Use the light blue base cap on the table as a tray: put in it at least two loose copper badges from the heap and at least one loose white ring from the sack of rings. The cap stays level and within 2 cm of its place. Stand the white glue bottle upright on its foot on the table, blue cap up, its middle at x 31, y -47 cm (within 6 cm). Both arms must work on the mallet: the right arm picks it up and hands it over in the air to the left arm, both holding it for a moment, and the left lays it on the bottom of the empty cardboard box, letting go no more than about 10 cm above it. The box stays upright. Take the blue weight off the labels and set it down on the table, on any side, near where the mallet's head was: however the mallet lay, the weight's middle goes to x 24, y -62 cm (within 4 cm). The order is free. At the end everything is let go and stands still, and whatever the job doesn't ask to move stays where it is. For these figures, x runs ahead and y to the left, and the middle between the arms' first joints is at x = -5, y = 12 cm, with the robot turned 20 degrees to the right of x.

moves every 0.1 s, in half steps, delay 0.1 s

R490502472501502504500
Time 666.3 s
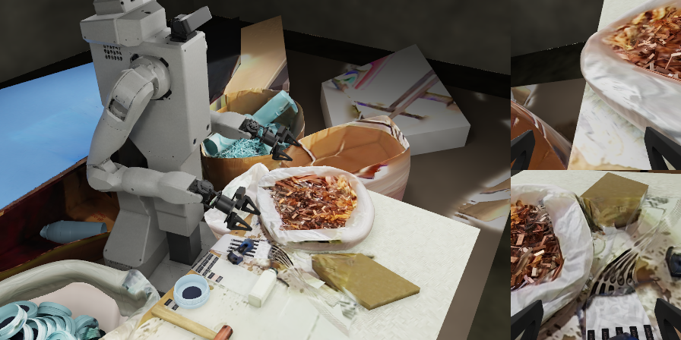C535 R504778577587539470467503406089e357764635 L549776691588536470458530414089e403763755

R476508445503502508500
R474506433503504508500
R477506436503502508500
R478508440503500509500
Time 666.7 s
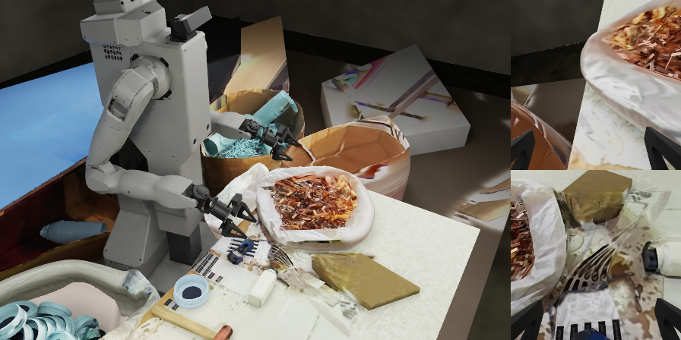C535 R499778566585542468464503407089e357764631 L549776691588536470458530414089e403763755

R476508439503502509500
R474510433502502510500
R475510437503502509500
R477510436503502509500
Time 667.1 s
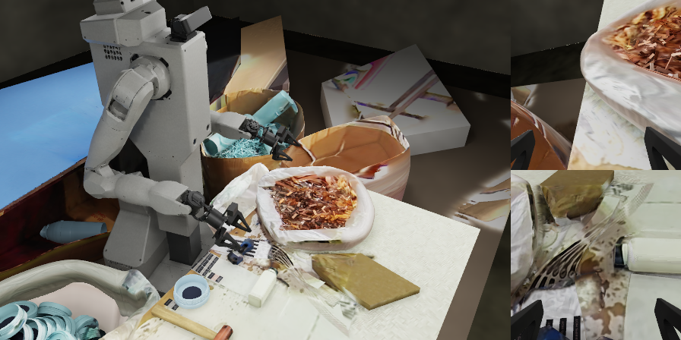C535 R494779553582548468462503407089e357765624 L549776691588536470458530414089e403763755

R476508434503502509500e495498446
R477510436503502509500e492494443
R474510433503502509500
R474510433503502509500
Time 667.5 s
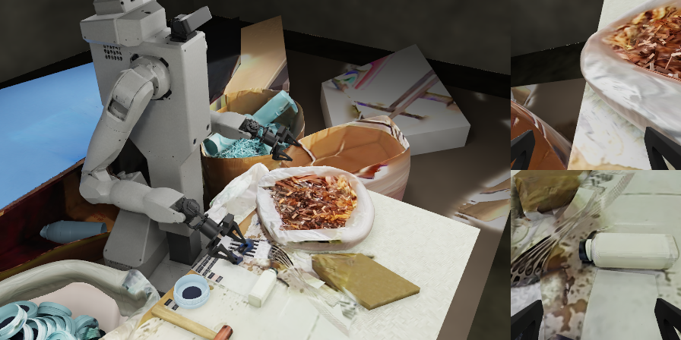C535 R489779539579553468460503408089e356765615 L549776691588536470458530414089e403763755

R476510434503502509500
R476508434503502509500
R475508432503502509500e490486438
R474508433503502509500e487482435
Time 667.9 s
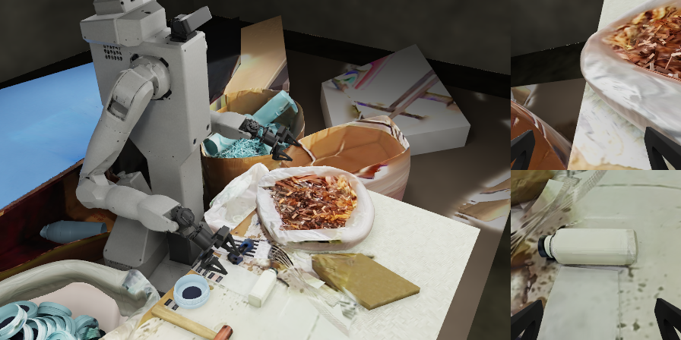C535 R484780526575558468459503409089e356764605 L549776691588536470458530414089e403763755

R473510431502502510500
R472510429502502510500
R474510435503502509500
R474510435503502509500
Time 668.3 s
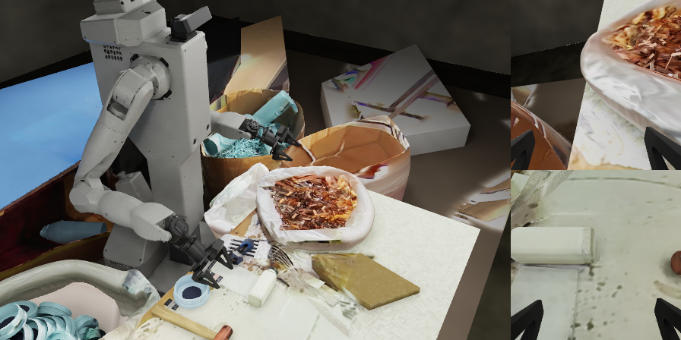C535 R479781511571563467457502410089e355760594 L549776691588536470458530414089e403763755

R475508430503502509500e485470431
R474508429504502511500e483464425
R471506426502502512500
R467508427502504510500
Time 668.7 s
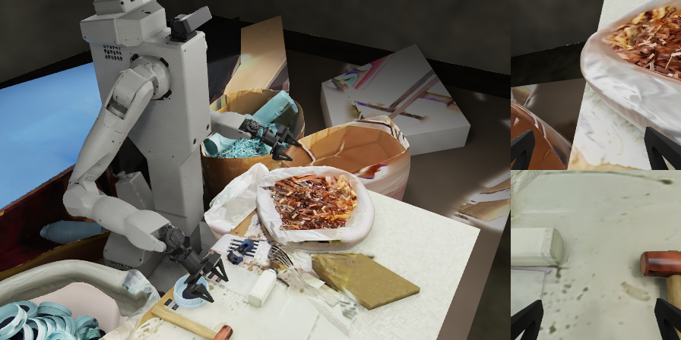C535 R475781498567567468455502411089e354756582 L549776691588536470458530414089e403763755

R470512434503504509500
R475512437506502511500e488458436
R486506461503502508500e483460447
R482500457498500507500
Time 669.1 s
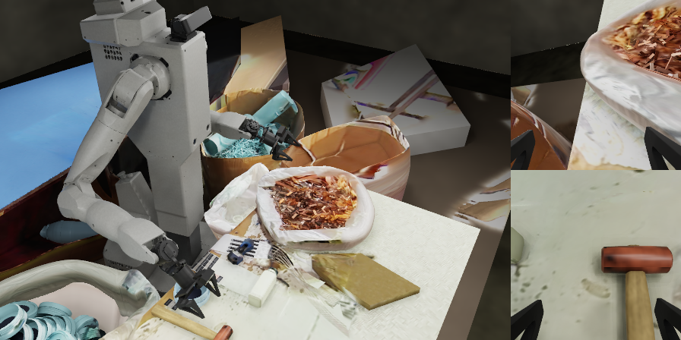C535 R470783485562571468453502412089e354751573 L549776691588536470458530414089e403763755

R481506460502500506500
R478516463505502507500
R481510466503502508500e489466464
R487506475e484462463
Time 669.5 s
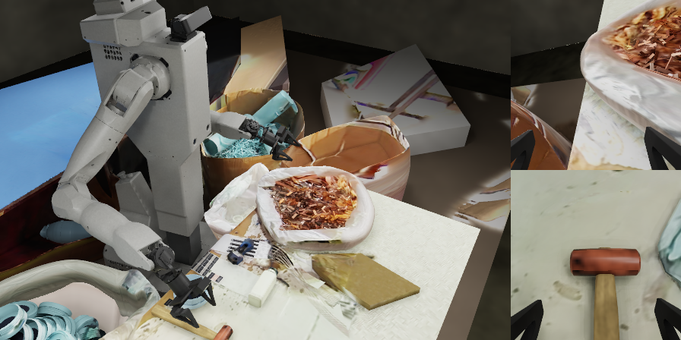C535 R467783478560573468452501412089e352746565 L549776691588536470458530414089e403763755

R487502475
R488506483499500504500
R489512493
R492512495e485470478
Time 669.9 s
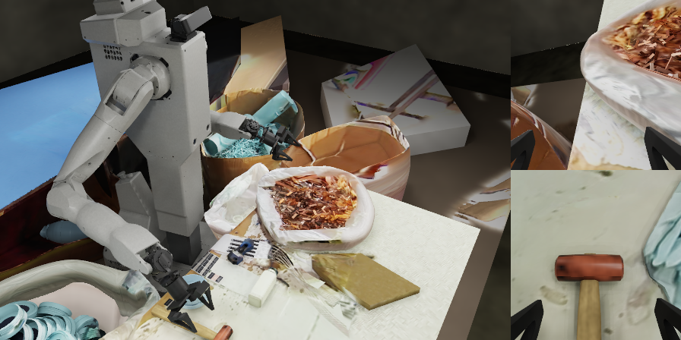C535 R466782473559574467452499412089e351741560 L549776691588536470458530414089e403763755

R491510493503502503500e483464472
R486508484500500506500
R487504481
R493506492
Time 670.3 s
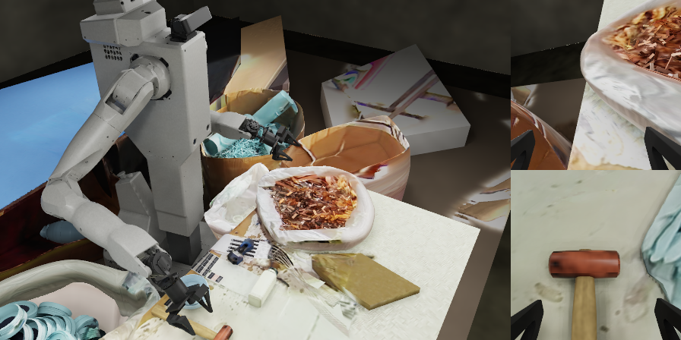C535 R465783471558575468452500412089e349736556 L549776691588536470458530414089e403763755

R493508498e494486489
R496506501e495488491
R494506500
R494508500
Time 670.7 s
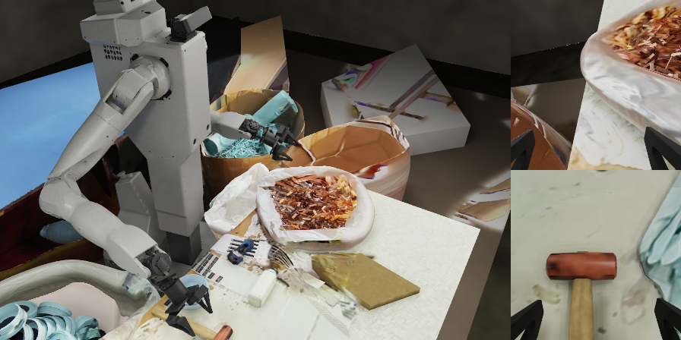C535 R465783471558575468452500412089e349735555 L549776691588536470458530414089e403763755

R494508502
R496506501
R496504501
hold
hold
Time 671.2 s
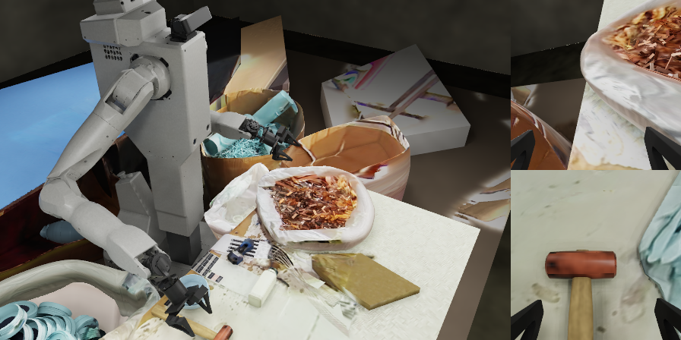C535 R465783471558575468452500412089e349734555 L549776691588536470458530414089e403763755

hold
hold
R501530508501500502471
R504558518501500502471
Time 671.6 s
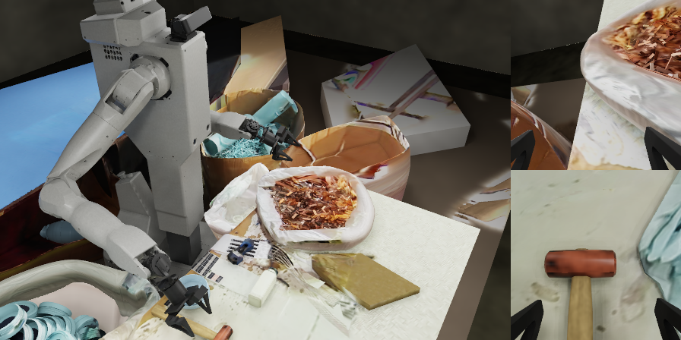C535 R465784471557575468452500412082e349735555 L549776691588536470458530414089e403763755

R506568521502500499485
R506566521e504506505
R506562517500500500500e504504501
R503546509
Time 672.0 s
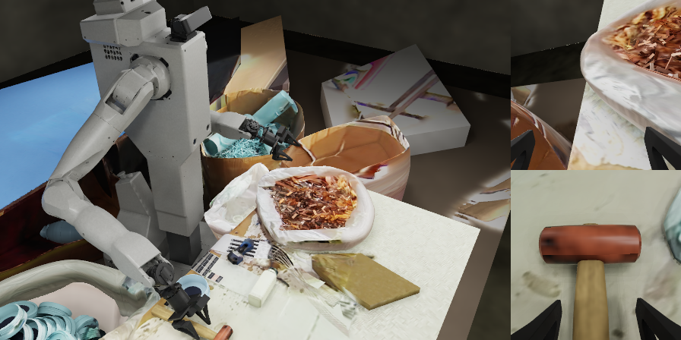C535 R465799476557576469452500412059e350737557 L549776691588536470458530414089e403763755

R503526497
R506508494499500498460
R504506501499500498460
R499504498498500501460
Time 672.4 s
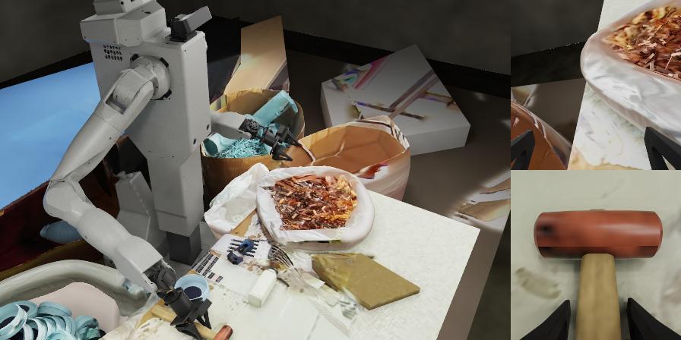C535 R466803476558576470452501412037e351738557 L549776691588536470458530414089e403763755

R497504499498500501472
R497502499500500500472
R497502499500500500472
R497464499
R499428498
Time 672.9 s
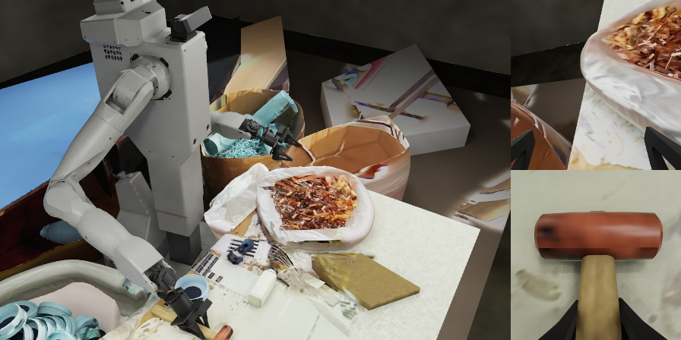C535 R466803476557576470452501412029e350737556 L549776691588536470458530414089e403763755

R503416501
R515418501e481464477
R518446502e490470478
R513472500
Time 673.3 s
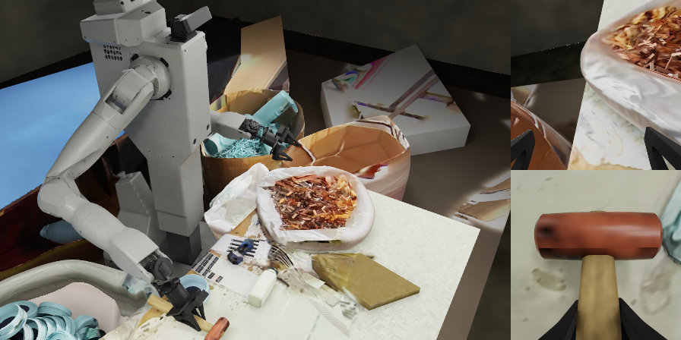C535 R464792476556577470451501413029e347734556 L549776691588536470458530414089e403763755

R506488500
R507490502
R509488501
R509488501
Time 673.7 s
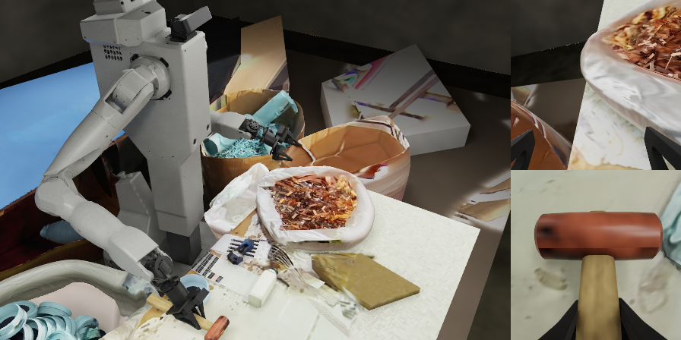C535 R464791476556577470452500412029e346732554 L549776691588536470458530414089e403763755

R508488499
R508488499
R504492499
R504496499
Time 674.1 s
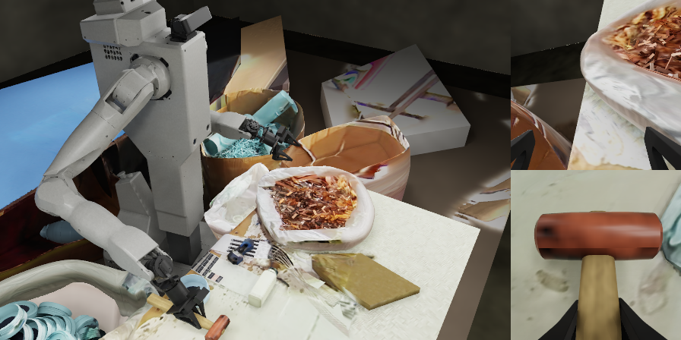C535 R464790476556577469452500412029e346732554 L549776691588536470458530414089e403763755

hold
hold
hold
hold
R508480523505492496490 L495498491494506502481
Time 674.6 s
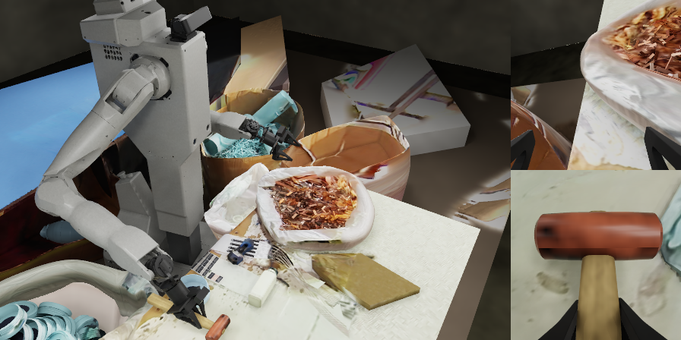C535 R465790476557576469452500412029e346732554 L549776691588536470458530414089e403763755

R518460544511486490490 L489494483488510502481
R518460544509486490490 L490494484490510502491
R514466544510486492490e478466487 L491492486490508502500
R512464551513484489490e477462485 L488494483488510502500
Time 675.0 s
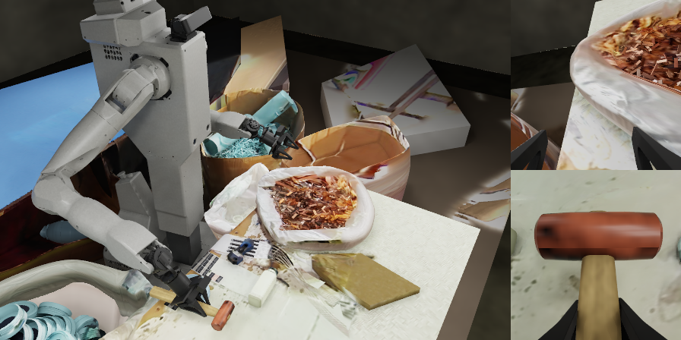C535 R469783483564574478459509409029e344729554 L547775688586535463453524415069e402763755

R515454554513480489490 L486492479486512503500
R509472535508488493490 L490496489492508503500
R512472538508488493490 L492494490492508501500
R515464548511486490490 L489492483488510502500
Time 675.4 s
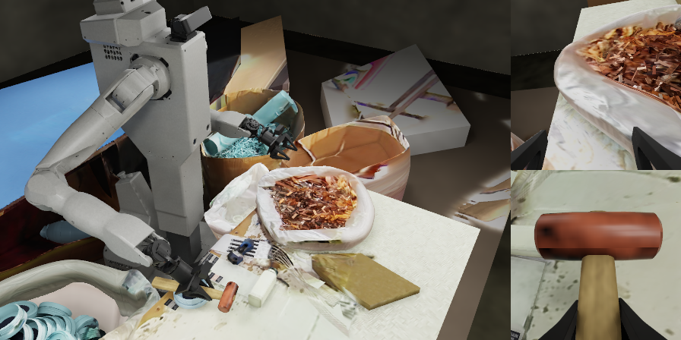C535 R472775491571570491470518406029e341724551 L545774685582534454447516417069e402762756

R519454557514482486490 L486492479486512503500
R512468538510488492490 L491494486490508502500
R510468535510490492490 L491494488492508501500
R515462546513486489490 L488494483488512502500
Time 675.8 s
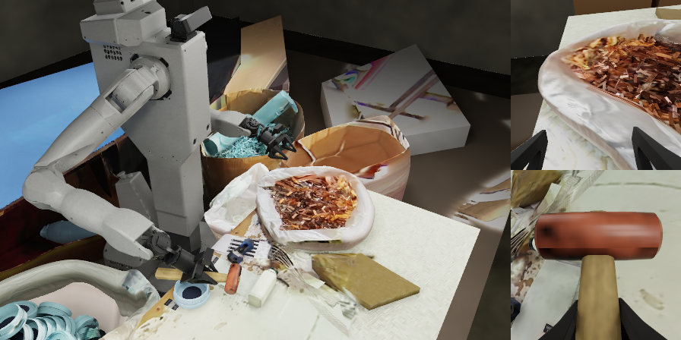C535 R475767500576565503481526405029e340723551 L543772681578531446441509420069e402762757

R519454559514482486490 L484494480486514503500
R512470540510488492490 L492496490492508501500
R513468536510488492490 L492500490492508503500
R514460544511484490490 L488496483489510504500
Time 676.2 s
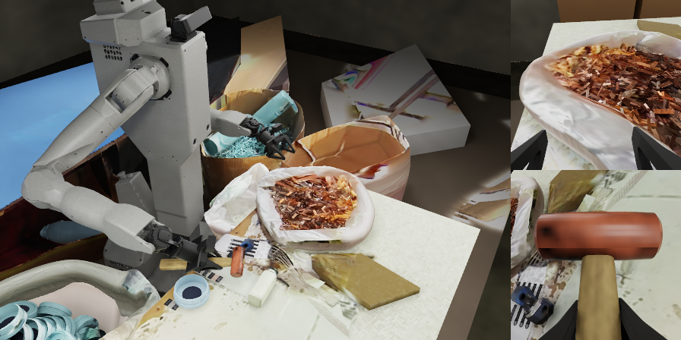C535 R478760508580558515493534406029e340722551 L541771677574527438435502424069e402762758

R519450557514482486490 L486494479486512503500
R514464539509488490490 L493496488490508502500
R514468538511488490490 L490496484488510502500
R517462547513486489490 L485492478484514504500
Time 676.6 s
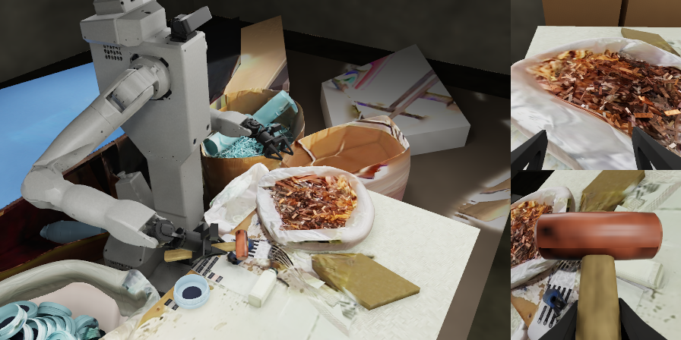C535 R482752517581551528505541409029e340721550 L538770674568523431430494429069e403761758

R518464543511488490490 L487494481488512502500
R520464548511486490490 L488492479486514503500
R520464555514486486490 L483488470480518503500
R524464566517484483490 L485488471480516503500
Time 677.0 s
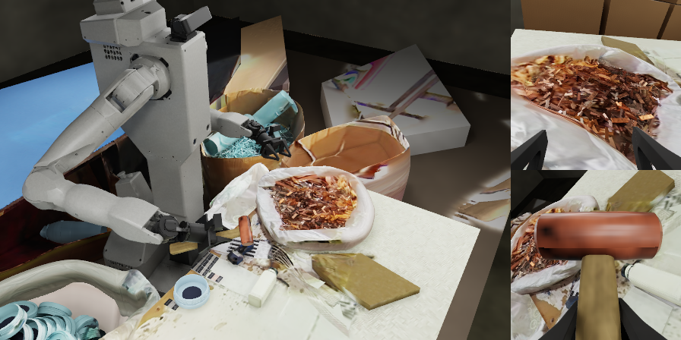C535 R485746526582543538516547413029e342722549 L535768669560516422423484438069e403762759

R525464570517484483490 L487492477484514504500
R526466565515486484490 L488492479486512503500
R526470565515488484490 L487492477486512503500
R525474570517488483490 L487492477484514504500
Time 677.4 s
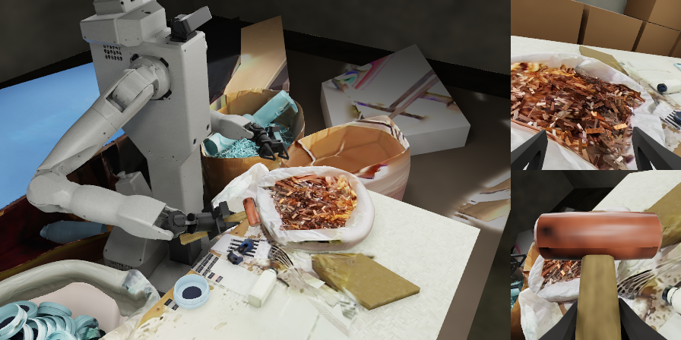C535 R491740539581530550530553421029e345724549 L531766664551508415418475448069e405762758

R523478570517488483490 L489492476484514504500
R525482570517490483490 L490490478485512501500
R527484569517492483490 L487490477485512501500
R525484570517490483490 L488492479484512504500
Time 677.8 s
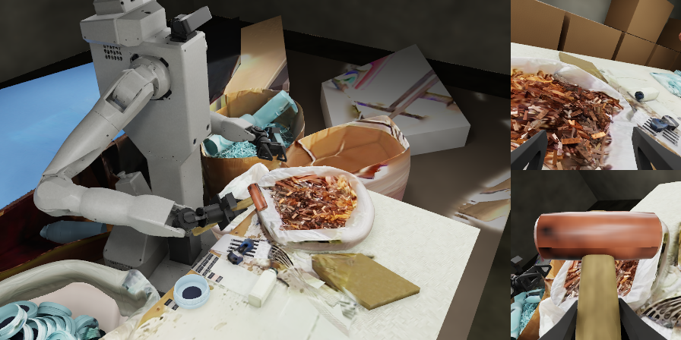C535 R496737553579516559541557429029e348729550 L528765659543499410414468460069e407764757

R525486570517492483490 L488492479484512504500
R527488569517492483490 L490490478484514504500
R527486569517492483490 L489490476484514504500
R527488569517492483490 L489490476485512501500
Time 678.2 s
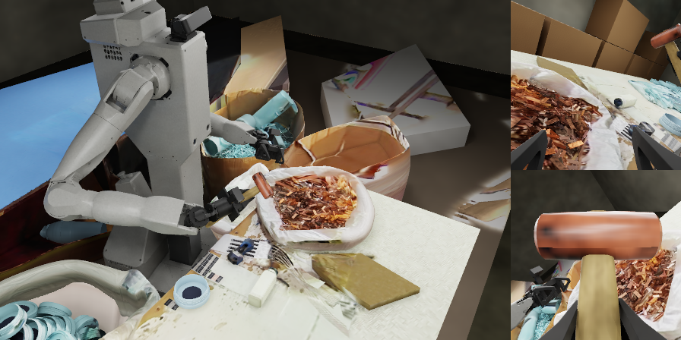C535 R501737567577501564551559437029e353737554 L525763655533491406412462472069e410765756

R526484567518492481490 L487490477485512501500
R525486570519492482490 L487490477484512504500
R526490567517492483490 L490490478484512504500
R526492567515492484490e541556549 L490490478484512504500
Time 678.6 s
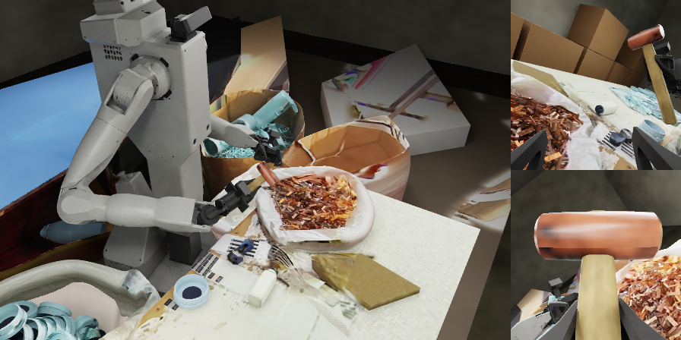C535 R507736581572486567561559447029e360746560 L522761651525481405411458485069e412766754

R528492566517492483490e543554553 L489490476484512504500
R529490568519494482490 L489490476484512502500
R527492569517492483490 L489490476484514502500
R525492568518492485490 L490490478484512504500
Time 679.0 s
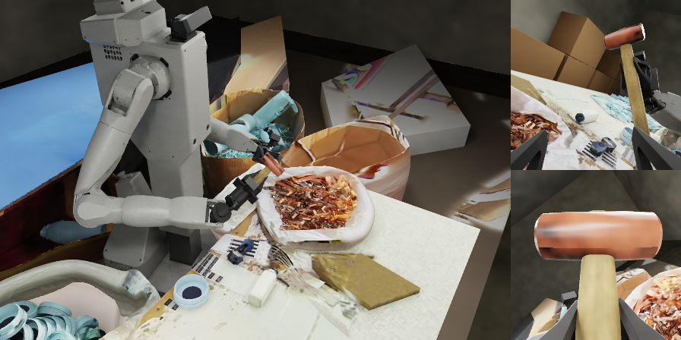C535 R512736595567471569570557456029e368755568 L519760646516471406411455498069e415768750

R528490564518492485490 L490490478486512503500
R527490569517492483490 L488490479486512503500
R526492565515494484490 L491492480486512503500
R517492541511496490490 L497494486490506502500
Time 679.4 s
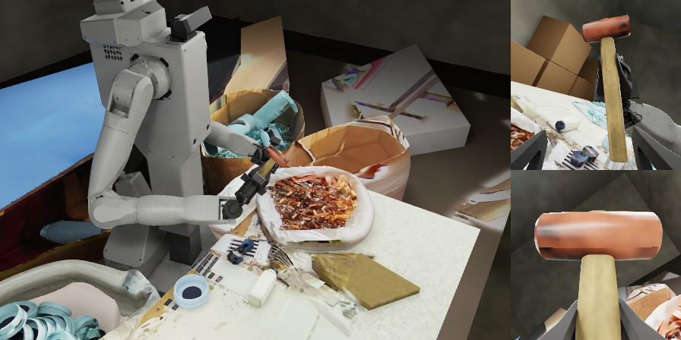C535 R517735609559458568577553466029e376762577 L516758642509462408412453511069e418769747

R514494531510496492490 L498496488494504500500
R512494532510494492490 L495494491494506500500
R513496536508494493490 L495494491494506502500
R510494535508496493490e524518538 L499494492494504502500
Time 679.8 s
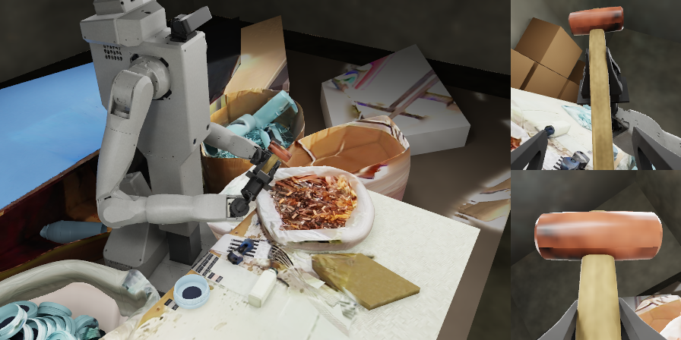C535 R520735615555451567581551471029e382765582 L515757640505458410413453517069e419770745

R507496525506496494490e519514534 L497496492494504502500
R507496519507498495490 L497498492
R505496519507498495490 L498498494
R504496518505496496490 L499496496496502499500
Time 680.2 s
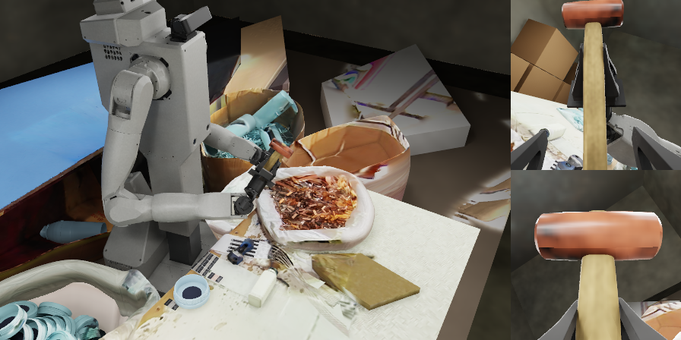C535 R522734619553447566583549473029e385768587 L515757639504455411414453520069e420770744

R505498519505496496490 L498496494
R505496519505496496490 L498498494496502501500
R503496514506498498490 L499498496
R499496509
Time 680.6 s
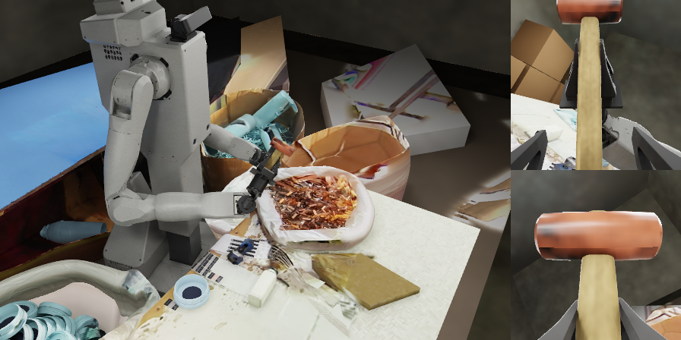C535 R523734622551445566584548475029e387769589 L514756638503454411415453522069e420771743

R498498505
R497498503
R497498503
R497498503
R497498503
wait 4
L502486476
L503474454
L503478461
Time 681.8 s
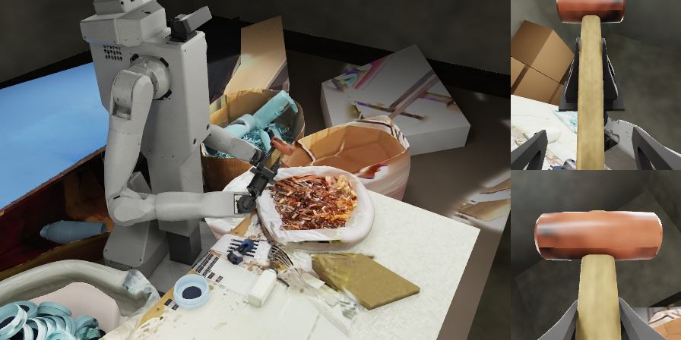C535 R523734623550444566585548476029e387769590 L514755636503453412415452522069e421771742

L503476467
L506482470
L504484469
L502484471
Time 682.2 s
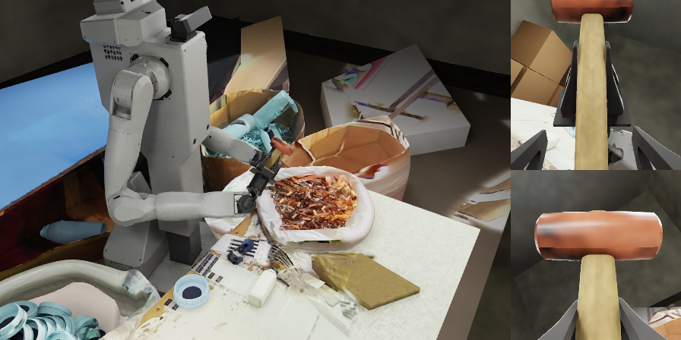C535 R523734623550444566585548476029e387769590 L515751628503453412415453522069e422772737

L502488482
L502492487
L502494487502502499500
L501492485
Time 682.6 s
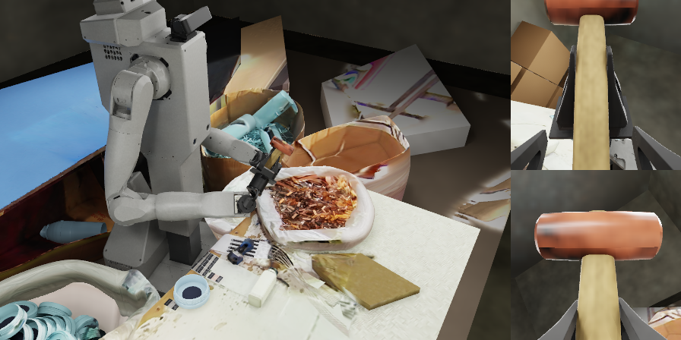C535 R523734623550444566585548476029e387769590 L515749625503453412415453523069e423772734

L503492486
L503494486
L500496487
L500496494500500500460
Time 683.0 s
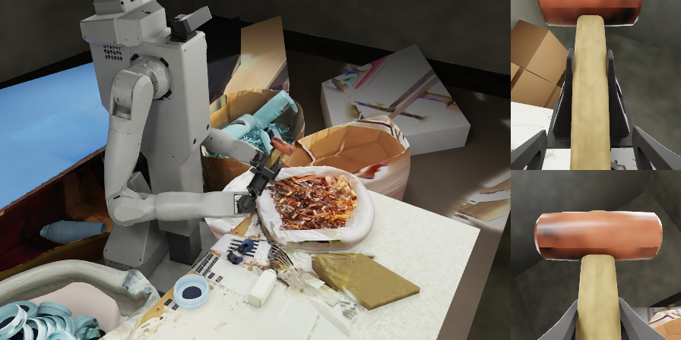C535 R523734623550444566585548476029e387769590 L515747622502453412415453524069e425773732

L501500497501500502460
L502502499503498501460
L502500499502498499466
L502502499502498499470
